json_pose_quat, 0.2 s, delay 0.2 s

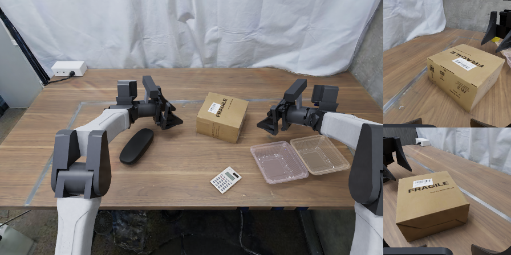R 568 -229 80, 62 71 -34, 76 -66 1, 68. L 612 82 64, 37 -90 -24, -92 -38 3, 74. Camera 9 21 638, 69 1 -73, 0 -100 -1
{"right": {"position": [0.568, -0.229, 0.080], "rotation": [0.235, -0.745, -0.342, -0.522], "gripper": 0.068}, "left": {"position": [0.612, 0.082, 0.064], "rotation": [0.351, 0.659, -0.430, 0.508], "gripper": 0.074}}

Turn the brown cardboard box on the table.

{"right": {"position": [0.567, -0.230, 0.078], "rotation": [0.238, -0.746, -0.343, -0.519]}, "left": {"position": [0.613, 0.080, 0.074], "rotation": [0.347, 0.653, -0.433, 0.515]}}
